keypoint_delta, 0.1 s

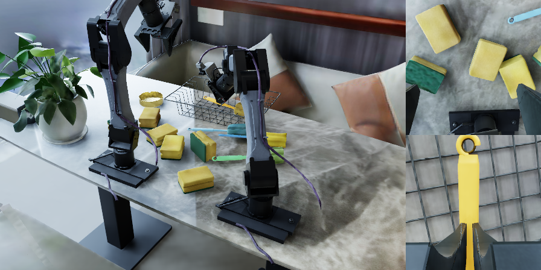R 59 700 1394, -42 74 52, 58 -22 79, 4. L -150 451 1300, 25 89 38, 86 -2 -51, 87. Camera 757, 0 52 85, 100 0 0

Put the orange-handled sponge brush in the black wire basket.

R502519496504503498499506491 L500500500
